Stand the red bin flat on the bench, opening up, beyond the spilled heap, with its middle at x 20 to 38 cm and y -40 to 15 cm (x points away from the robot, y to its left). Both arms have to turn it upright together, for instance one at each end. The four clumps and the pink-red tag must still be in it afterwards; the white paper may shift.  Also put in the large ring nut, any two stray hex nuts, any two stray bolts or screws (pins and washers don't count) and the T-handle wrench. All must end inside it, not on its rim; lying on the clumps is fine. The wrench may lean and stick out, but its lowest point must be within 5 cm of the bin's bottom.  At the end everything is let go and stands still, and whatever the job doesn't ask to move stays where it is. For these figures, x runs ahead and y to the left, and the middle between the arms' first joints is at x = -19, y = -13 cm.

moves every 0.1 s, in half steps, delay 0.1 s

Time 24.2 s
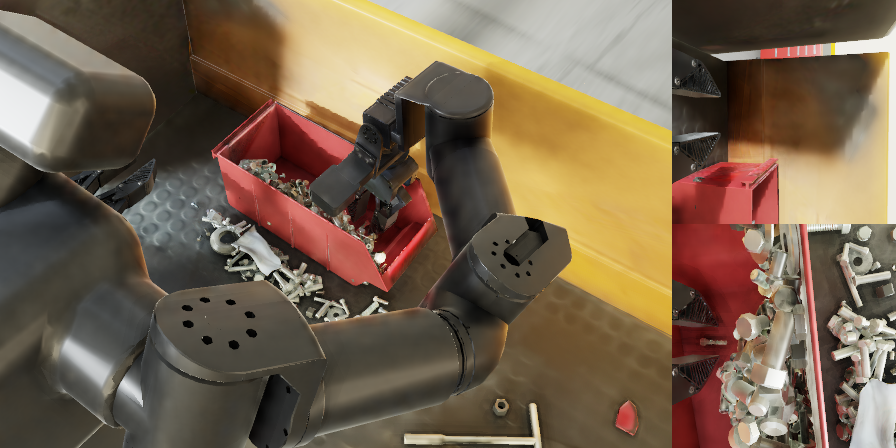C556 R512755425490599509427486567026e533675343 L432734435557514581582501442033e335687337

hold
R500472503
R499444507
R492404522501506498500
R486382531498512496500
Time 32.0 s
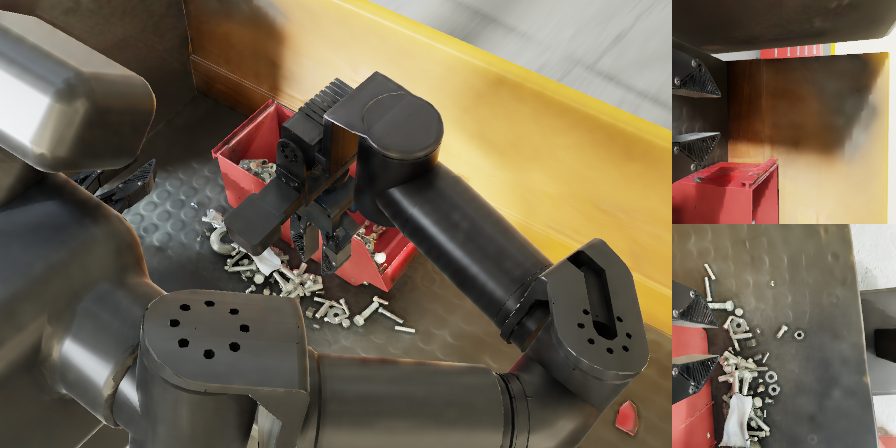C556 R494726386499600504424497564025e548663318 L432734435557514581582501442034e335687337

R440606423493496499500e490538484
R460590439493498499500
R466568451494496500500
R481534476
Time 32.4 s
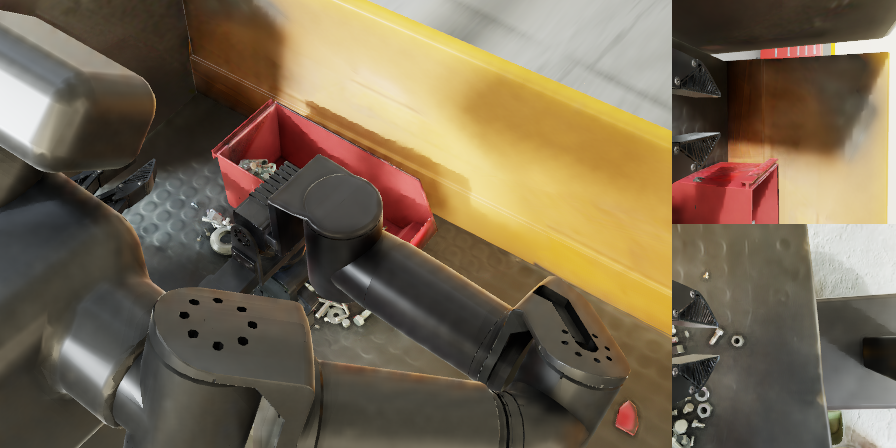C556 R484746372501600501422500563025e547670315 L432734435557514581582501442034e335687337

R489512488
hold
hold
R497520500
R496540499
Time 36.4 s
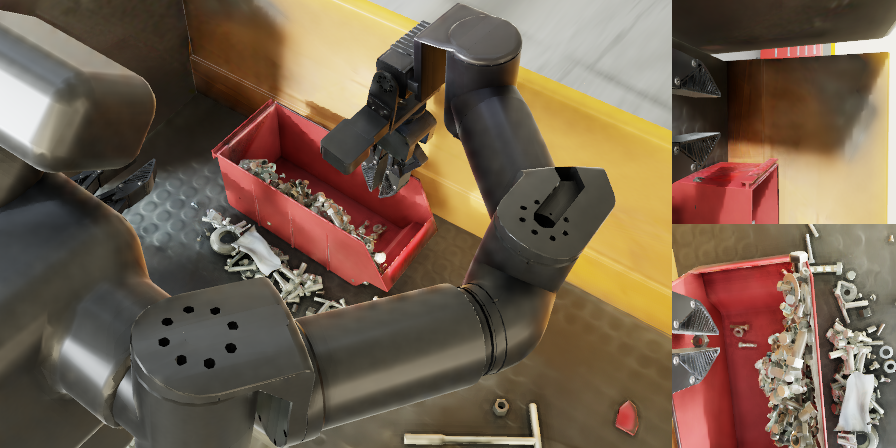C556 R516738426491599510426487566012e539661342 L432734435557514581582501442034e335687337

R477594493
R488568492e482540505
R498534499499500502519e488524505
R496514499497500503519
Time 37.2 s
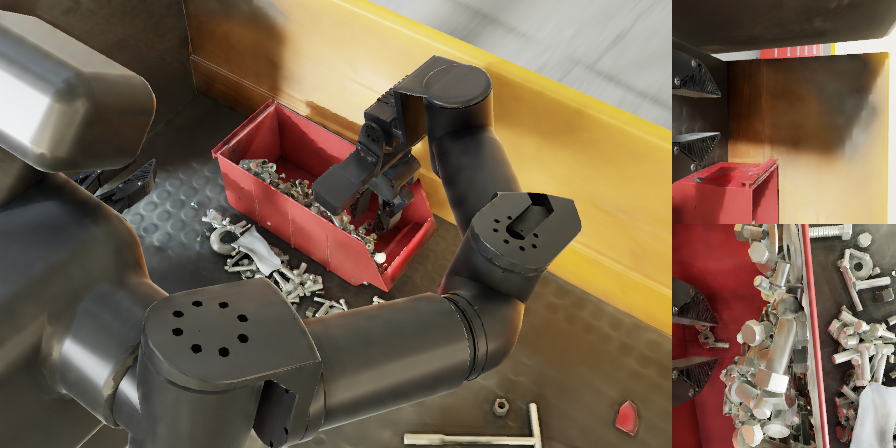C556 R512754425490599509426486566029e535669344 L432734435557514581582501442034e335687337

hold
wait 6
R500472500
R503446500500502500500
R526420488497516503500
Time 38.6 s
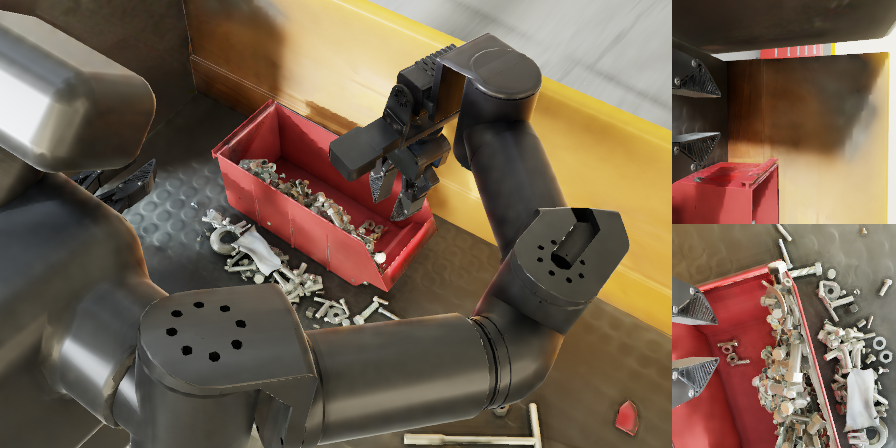C556 R520736416487599506441487580030e543664332 L432734435557514581582501442034e335687337

R541508371491528508500e529508369
R538514371491528508500e518504370
R538516371491528508500
R542520372491528508500
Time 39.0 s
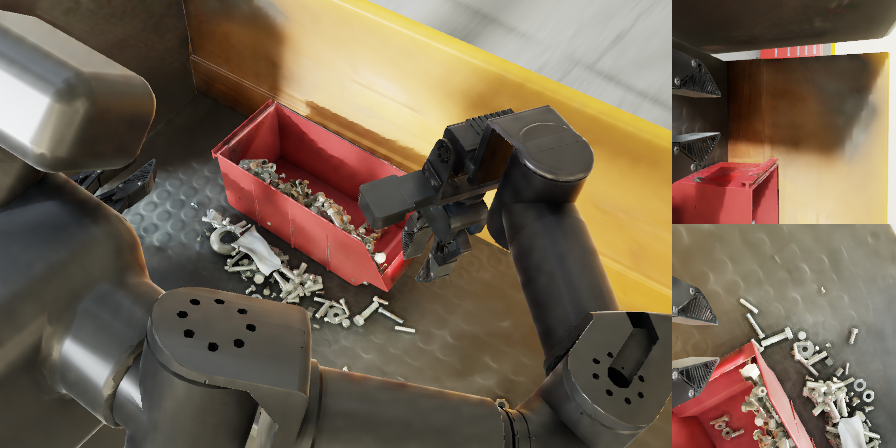C556 R529736391482598503460490591030e549663307 L432734435557514581582501442034e335687337

R547522376491530508500
R550526376489530506500
R551526377489530506500
R553530379489528506500
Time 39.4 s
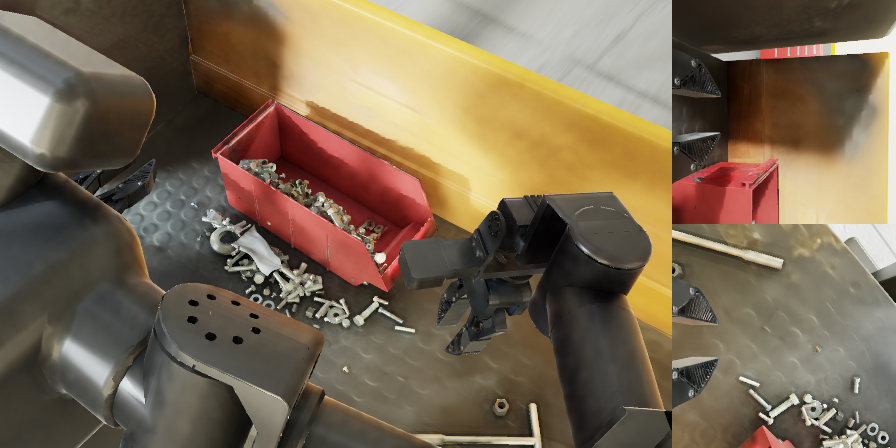C556 R539740367477597502480494598030e548657285 L432734435557514581582501442034e335687337

R554534380489528506500
R543530405490524505500
R532522427493518505500
R513512464497508503500
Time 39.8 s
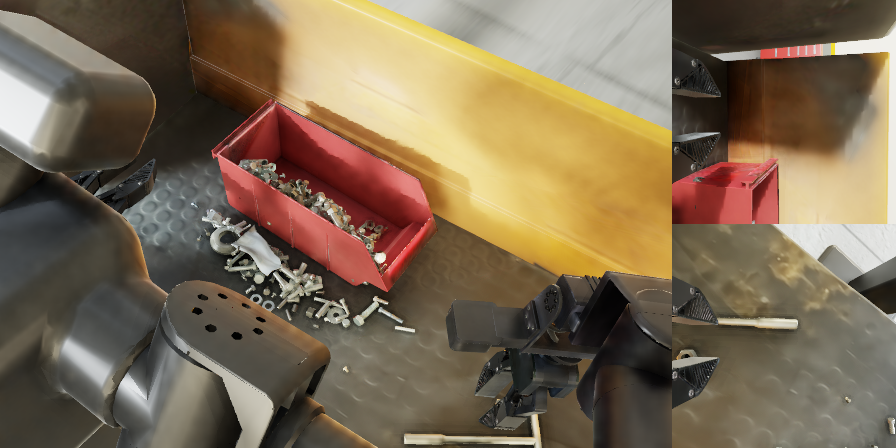C556 R548745347474596500497499600030e545652273 L432734435557514581582501442034e335687337

R507508482
R498504496
R498504496
R498504496
R498504496
R498502496
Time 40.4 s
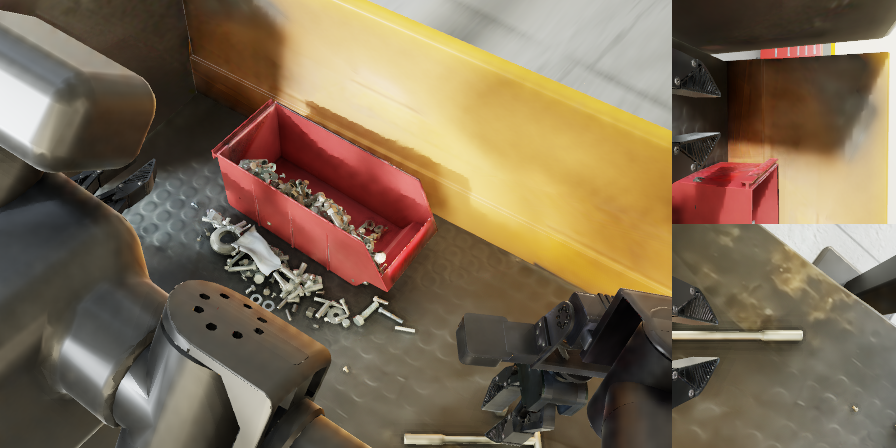C556 R550746344473596500500500600030e544651271 L432734435557514581582501442034e335687337

hold
hold
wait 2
R504520495
R506540490
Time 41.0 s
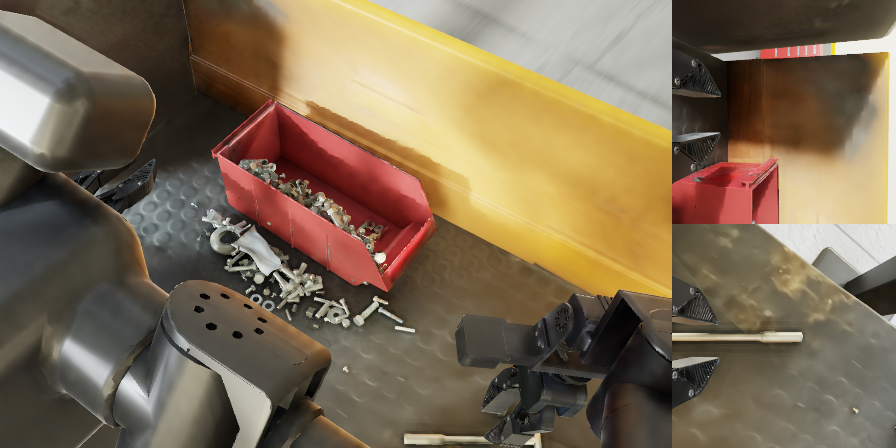C556 R550747343473596500500500600030e544651271 L432734435557514581582501442034e335687337

R502546491
R497540497
R497528500
R497520500
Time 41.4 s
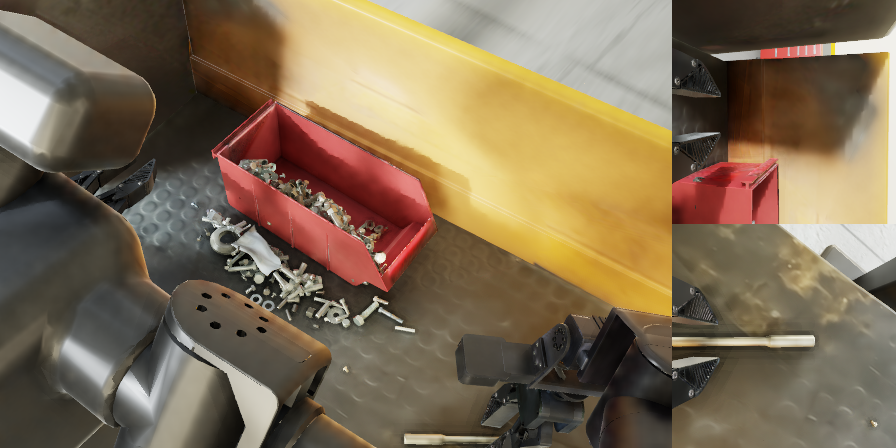C556 R551755342473596500500500600030e545654273 L432734435557514581582501442034e335687337

R499512502499498502471
R499506502499498502471
R500502503500500500479
R497504503500500500493
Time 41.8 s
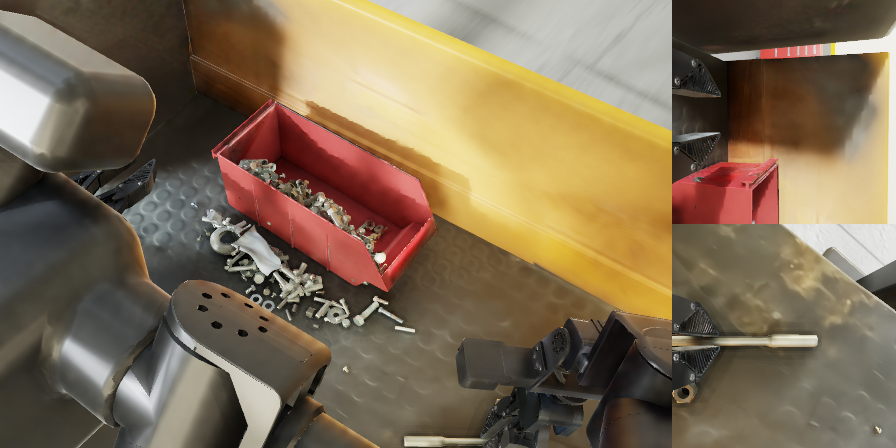C556 R551756342473596499499501600009e545655274 L432734435557514581581501442034e335687337

R497504503500500500493
R497504503500500500493
R497504503
R497504503
R497504503
R497504503
R497504503
R497504503
R497504503
R497504503
R497504503
R498478506
R499452510
R505428549502512491493
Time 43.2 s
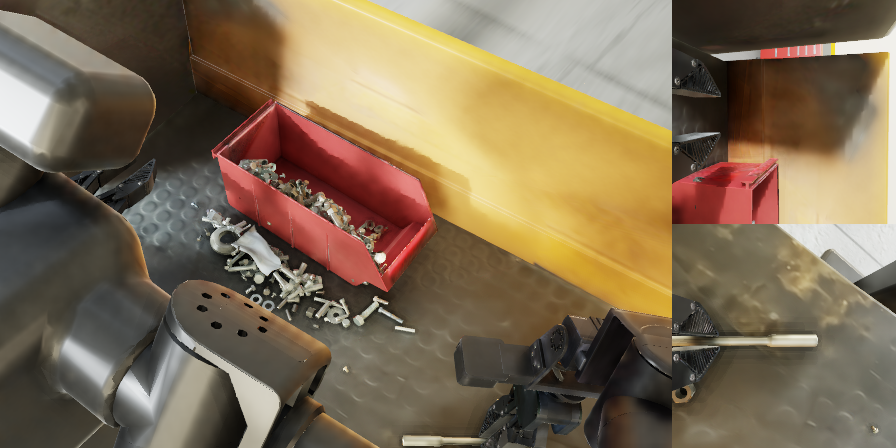C556 R550753342472596498499502600009e545654274 L432734435557514581581501442034e335687337

R510420586503522484493
R502418610505522486493
R502422619506522484493
R494432628505524483493
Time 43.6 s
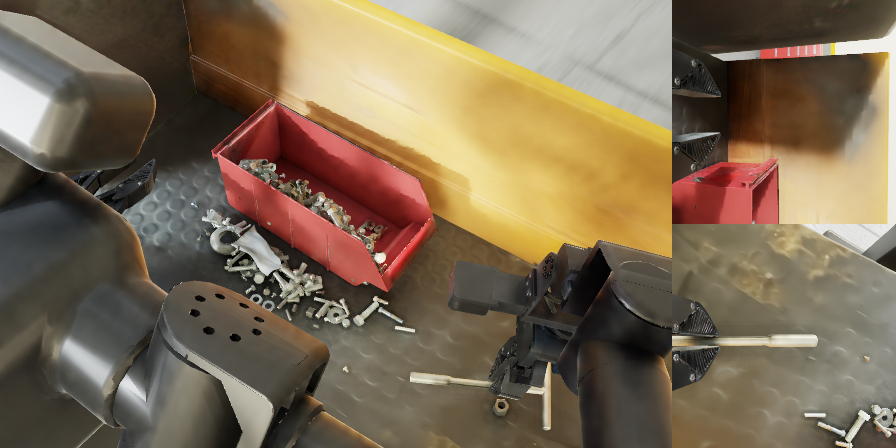C556 R552740357482598502516501599009e546653277 L432734435557514581581501442034e335687337

R492442631503524481493
R478456638505524483493
R472468638505524483493e508548621
R451484629503524484493e498548633
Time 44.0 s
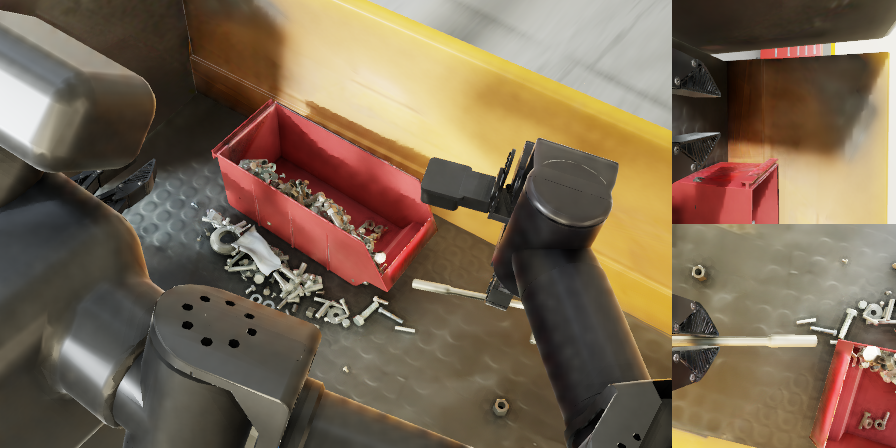C556 R551731382497600505535497594009e550658294 L432734435557514581581501442034e335687337

R432500624505526486493
R410514602500526484493
R395524586500526484493
R402530566501518487493
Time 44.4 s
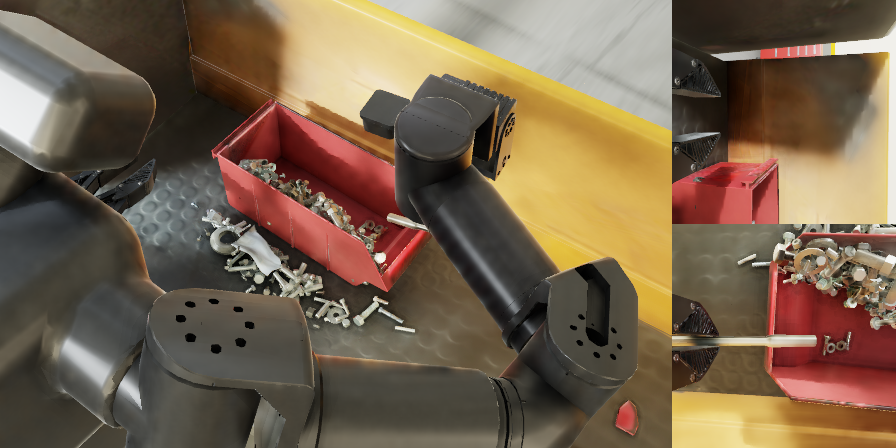C556 R535733406512599505556489582009e545667324 L432734435557514581581501442034e335687337

R417532550501512490493
R446534535500506494493e465502568
R462536525e473504543
R480528523
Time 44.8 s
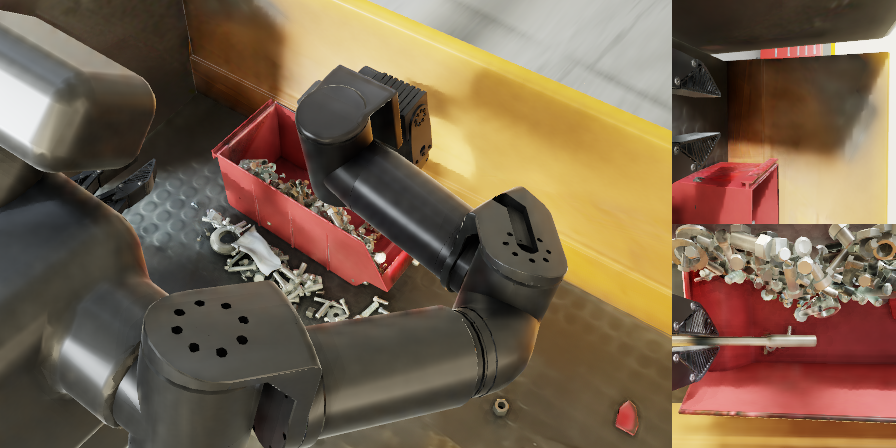C556 R523739413516599504560487579009e538670340 L432734435557514581581501442034e335687337

R477528520
R484520510499500502514
R492510503499500502512
R499502502500500500510
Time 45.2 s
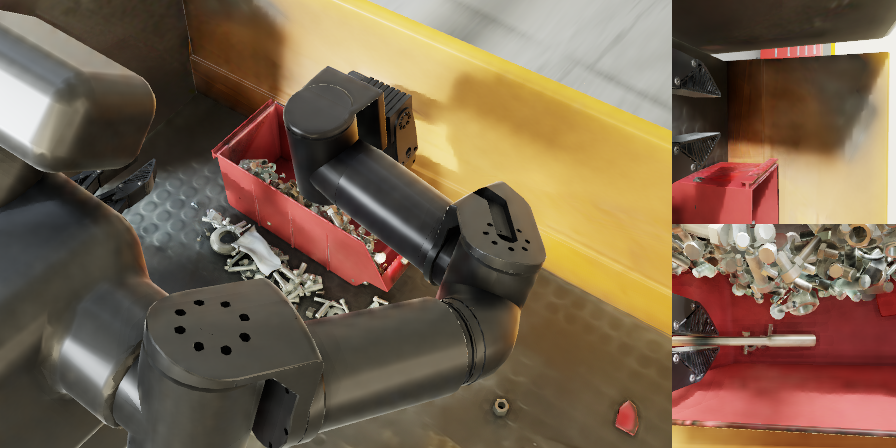C556 R521744416517598504560486579017e535672343 L432734435557514581581501442034e335687337

hold
hold
hold
R493468499
R489438498
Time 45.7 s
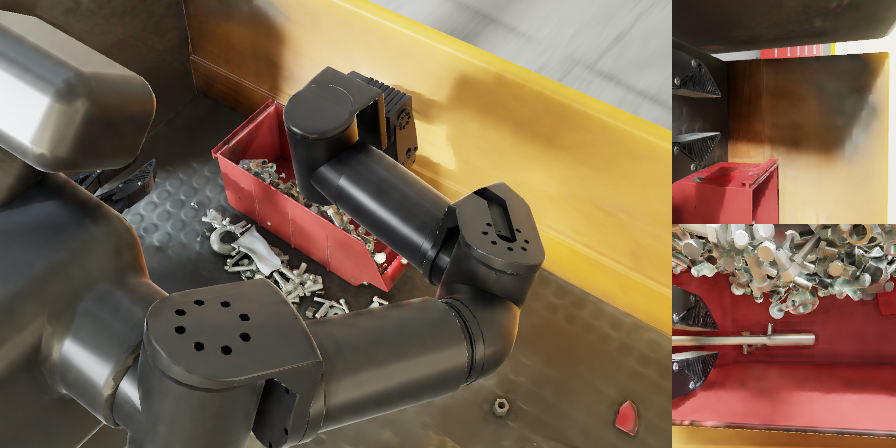C556 R520743416516599504560487579020e535670344 L432734435557514581581501442034e335687337

R473400513500486500505
R456382520498474499505
R433382513498462499510
R416396499496454499508e500404524
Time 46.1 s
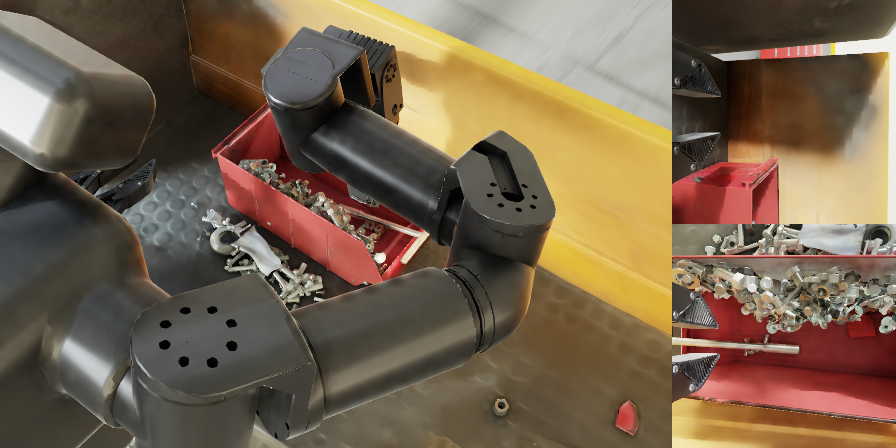C556 R512725417515599504550489586024e536659347 L432734435557514581581501442034e335687337

R407438461496450499512e502424513
R405466438498450496509
R396522443493452499513
R392556472494452500509
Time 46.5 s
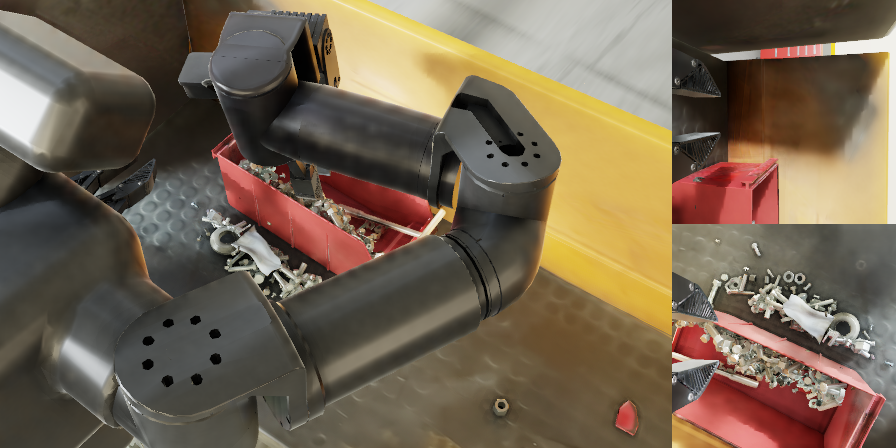C556 R492715409513599505518493598036e535648351 L432734435557514581581501442034e335687337

R395584499493454502512e455532546
R400596517492456501508e445536550
R408596529493458499511
R408600526492460501508
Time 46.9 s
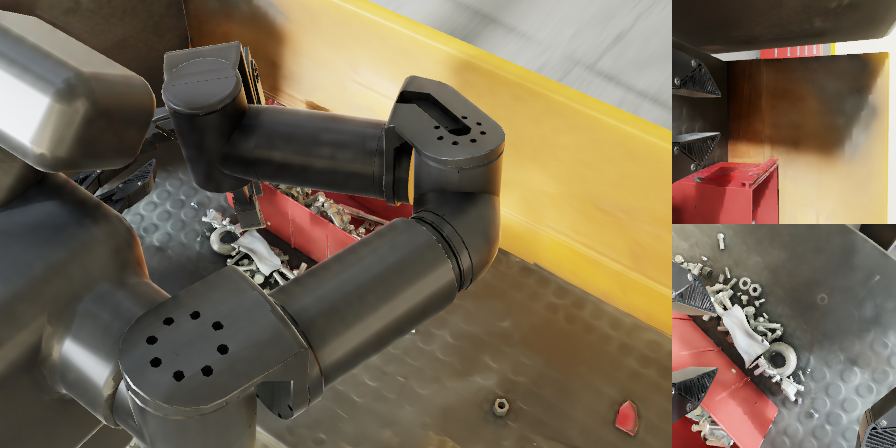C556 R468734412511599505480497598050e525655360 L432734435557514581581501442034e335687337

R428580519494468500508
R447560515494478500505
R475530507497490500500
R493510502e493516499
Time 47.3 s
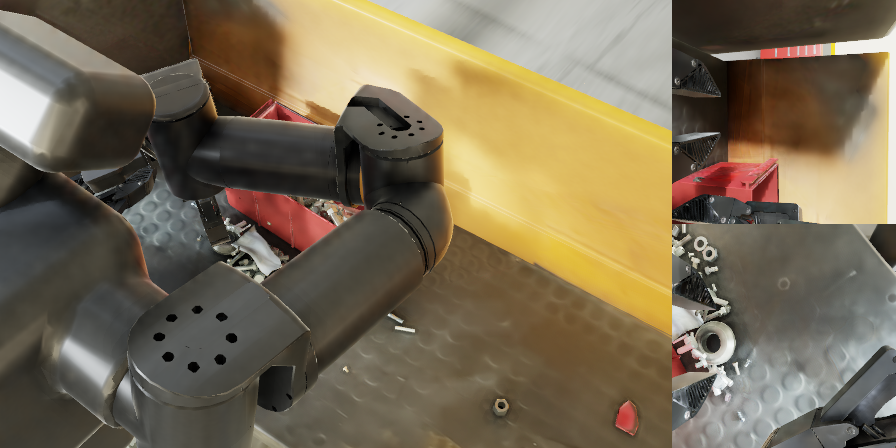C556 R457745415510599504464500593057e517661365 L432734435557514581581501442034e335687337

Re500510497
hold
hold
hold
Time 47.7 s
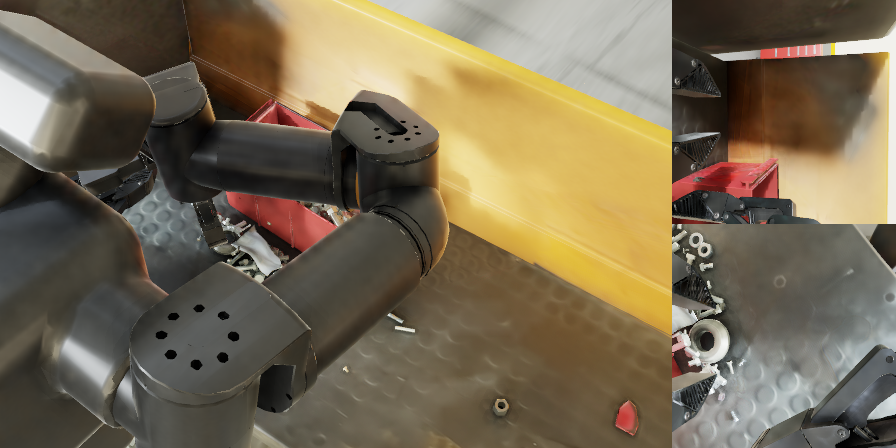C556 R457746415510599504464500593058e516664365 L432734435557514581581501442034e335687337

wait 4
R498520499
R497540500
R495548496
R495544496
R498530496e492534491
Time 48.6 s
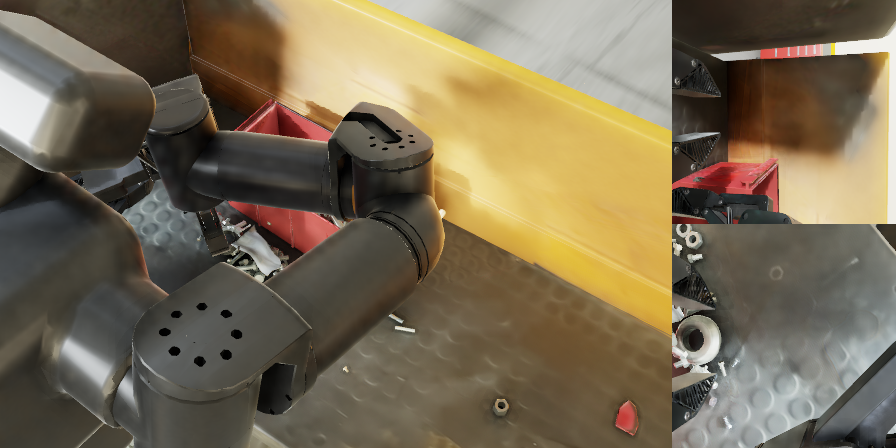C556 R457753415510599504464500593058e515666365 L432734435557514581581501442034e335687337

R498522496e496532489
R495514493497500500460
R497506497498500499460
R501506496498500499460
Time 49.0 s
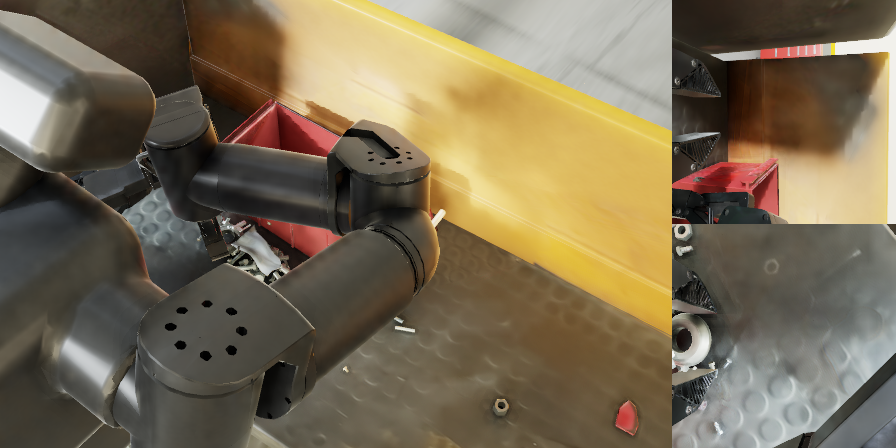C556 R457756415510599504464500593047e514671363 L432734435557514581581501442034e335687337

R501506496500500500460e501512493
R501506496500500500460e501512493
R500506494499500502460
R501506496
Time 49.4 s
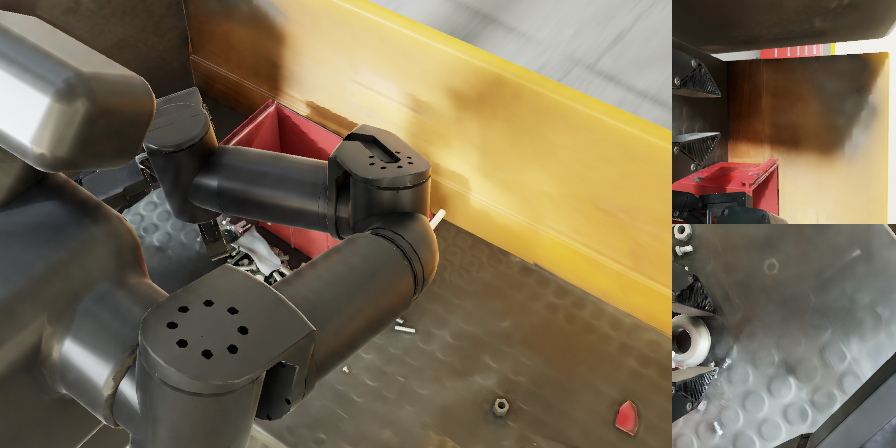C556 R457756415510599505464499593047e514672363 L432734435557514581581501442034e335687337

R501506496
R501506496
R501506496
R501506496
R501506496
R501506496
R501506496
R501506496
R489500488498492499490
R479494479498482499490
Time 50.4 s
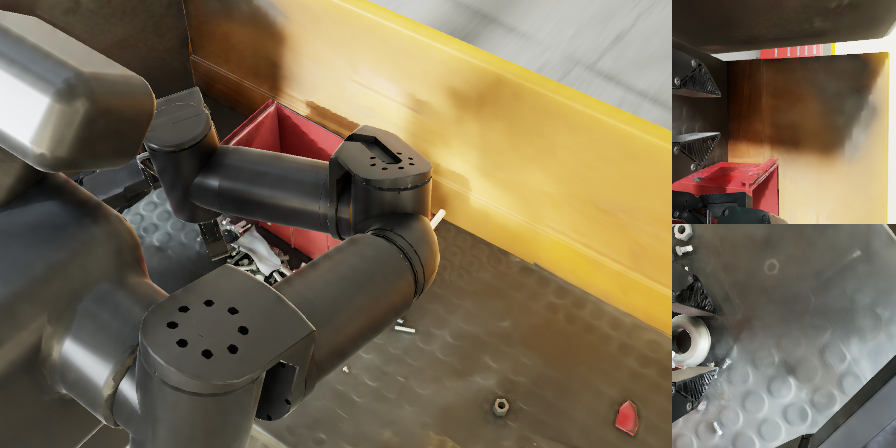C556 R456756415510599505463499593047e515671363 L432734435557514581581501442034e335687337

R477452480498468499490
R485412490500460500490
R511382515503470503490e542444492
R531372525503480505490e549442484
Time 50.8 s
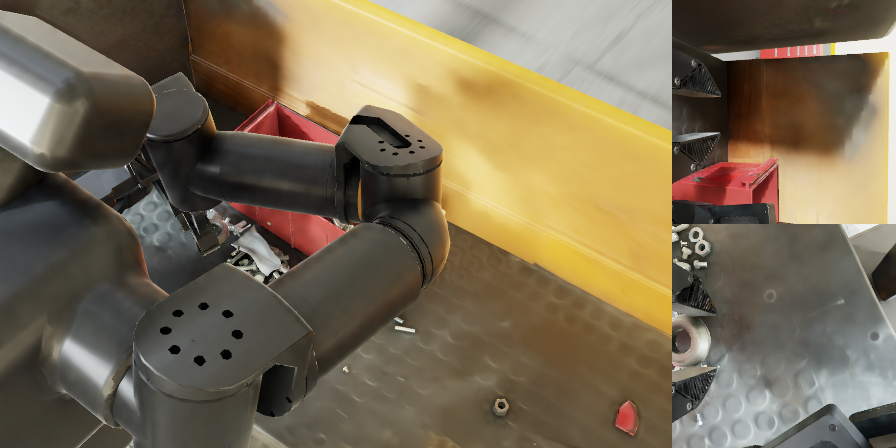C556 R453745412509600505443501582047e518665363 L432734435557514581581501442034e335687337

R545376542503486508490
R555382556505486507490
R569404576505488507490
R580422588505488507490
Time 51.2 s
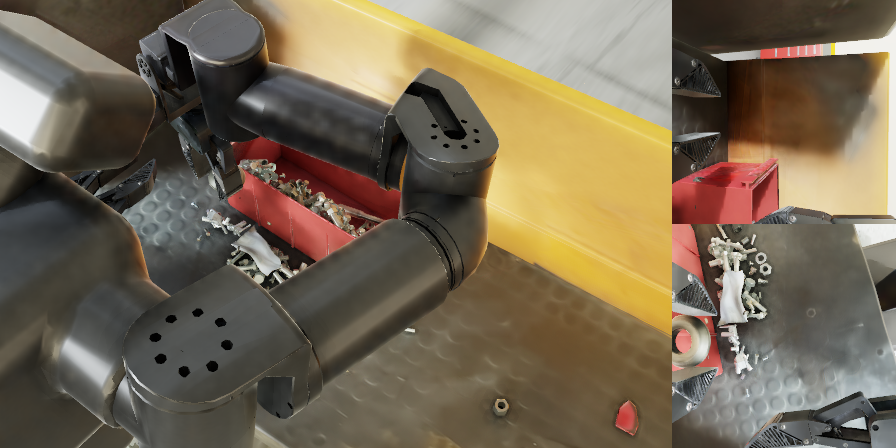C556 R462722419502600506433497574047e526654360 L432734435557514581581501442034e335687337

R587458595503488508490e504462501
R587486595503488508490e488474514
R578542566502488507490
R559586536501486508490
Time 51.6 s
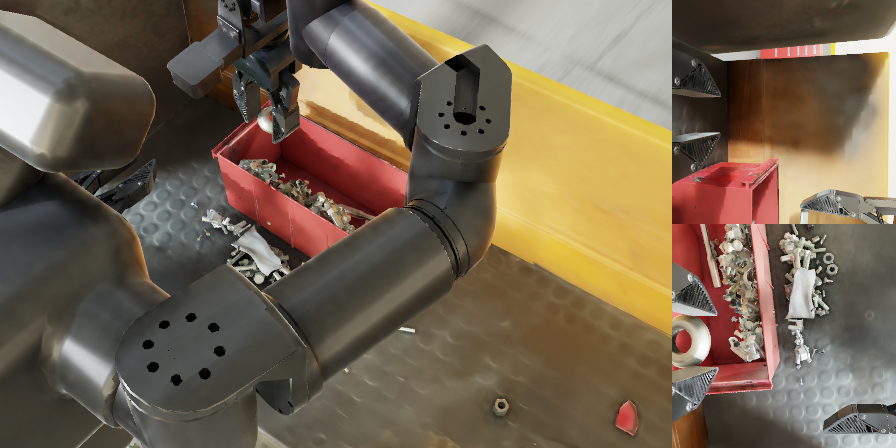C556 R480717439494599509425490565047e526650361 L432734435557514581581501442034e335687337

R536622508498488506490
R518632497497492503490
R498628496
R489618501e458564511
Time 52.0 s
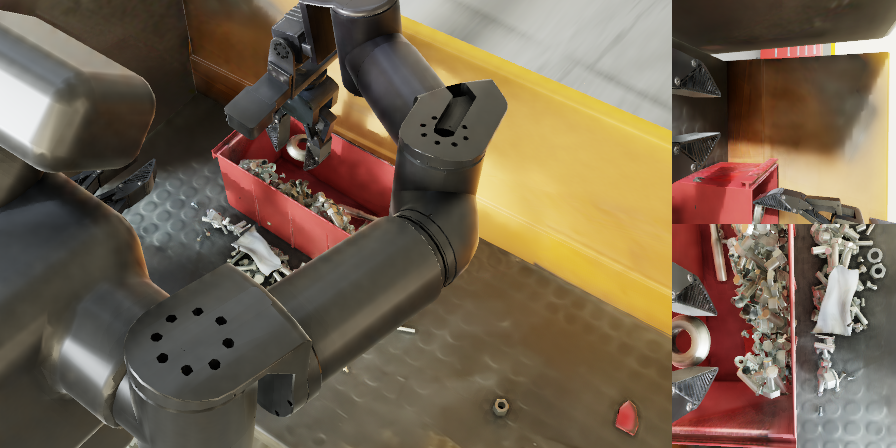C556 R486738441491599509421488560047e523658362 L432734435557514581581501442034e335687337

R486586501e462552510
R487560499
R490528502500500503514
R493512499499500502511
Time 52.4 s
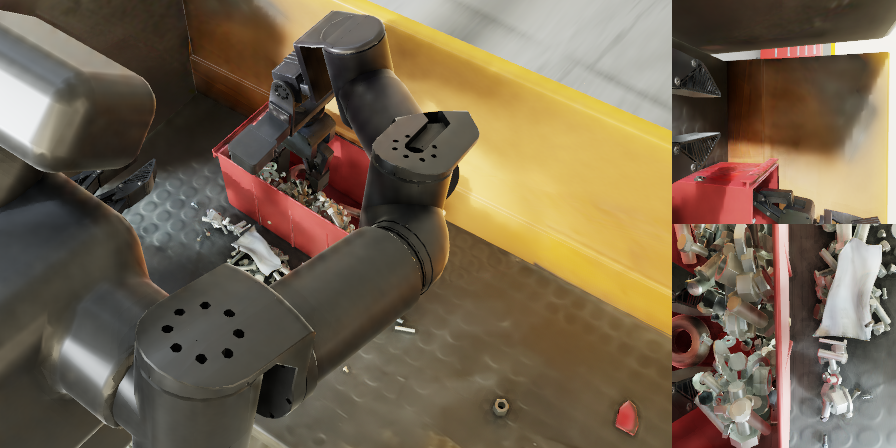C556 R484754441491599508421488560047e517666364 L432734435557514581581501442034e335687337

R497504500500500500510
R496502499
R496502499
hold
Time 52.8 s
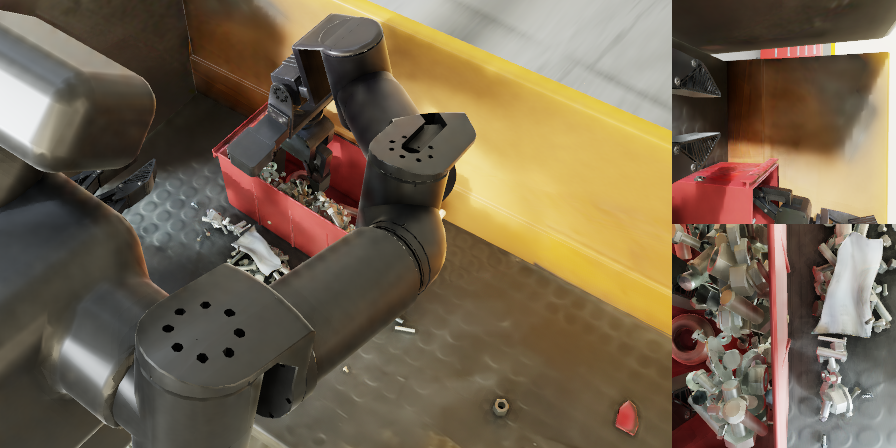C556 R484755441490599508421488560057e516666364 L432734435557514581581501442034e335687337

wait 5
R506470502
R512440505
R519394506
R520366501
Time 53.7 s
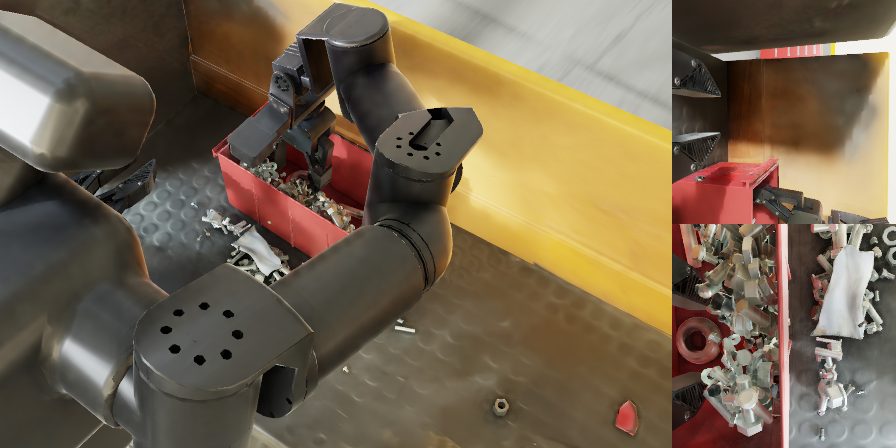C556 R485748440491599506421489560057e519663363 L432734435557514581581501442034e335687337

R525356490
R530358478
R546382447503500500509e567464442
R557402425503500500509e577470421
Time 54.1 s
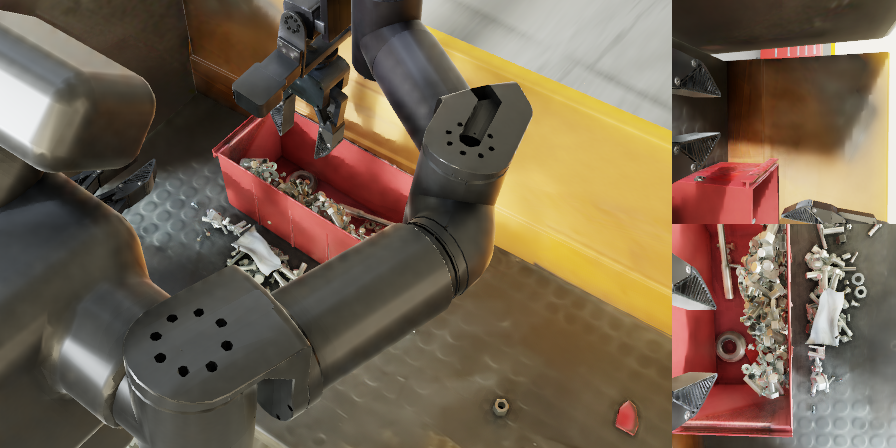C556 R491718434491599507421489560059e530653356 L432734435557514581581501442034e335687337

R550438427502500501511
R540460442503500500507
R522480469
R511490491
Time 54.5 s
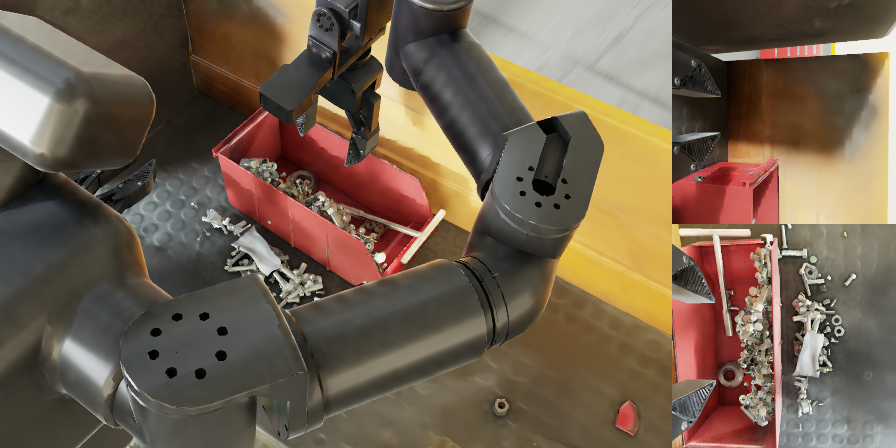C556 R499710423490599507421488560069e540650345 L432734435557514581581501442034e335687337

R500494500
R500496500
R500496500
R502496501
R502496501
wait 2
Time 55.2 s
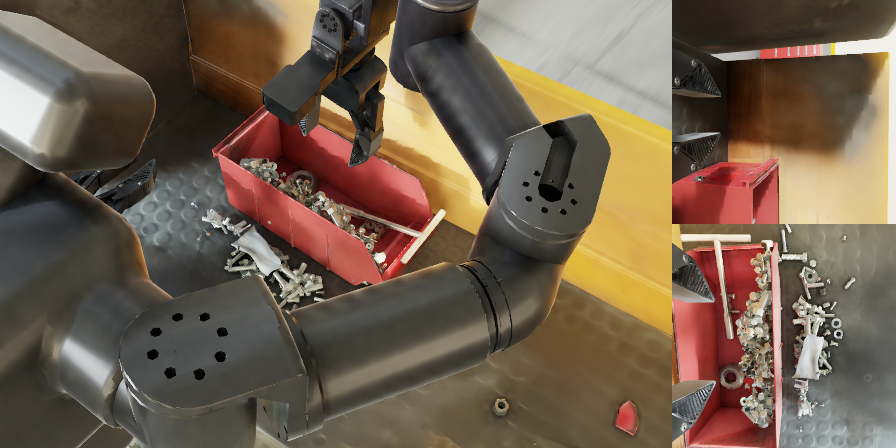C556 R499710422490599508421488560070e541650344 L432734435557514581581501442034e335687337

hold
hold
hold
hold
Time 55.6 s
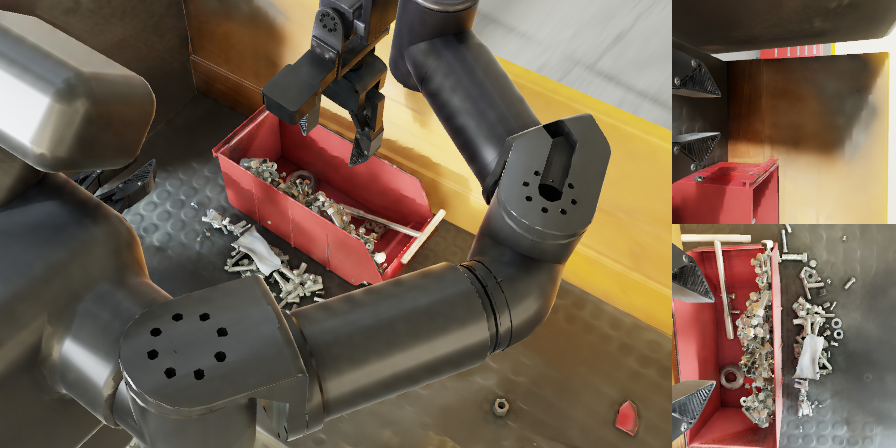C556 R499710422490599508421488560070e541650344 L432734435557514581581501442034e335687337

hold
hold
hold
hold
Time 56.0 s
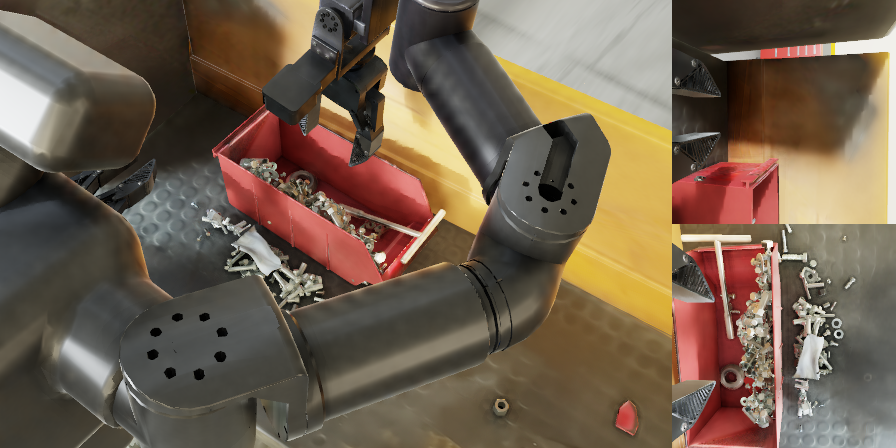C556 R499710422490599508421488560070e541650344 L432734435557514581581501442034e335687337

hold
hold
hold
hold
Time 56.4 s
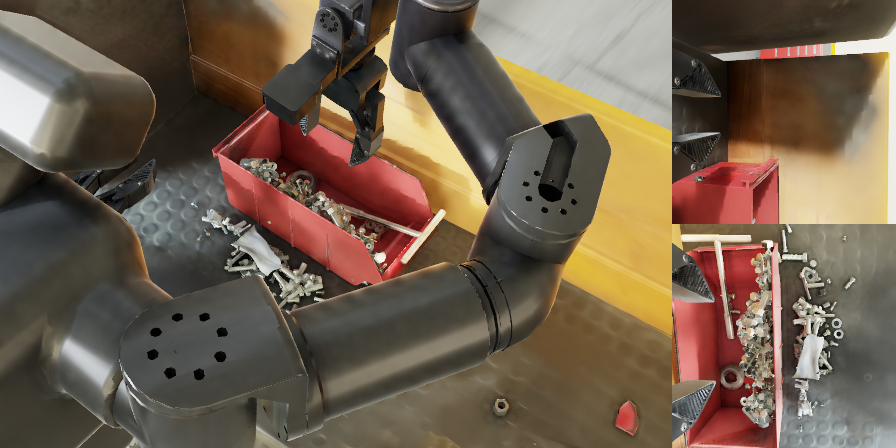C556 R499710422490599508421488560070e541650344 L432734435557514581581501442034e335687337

done
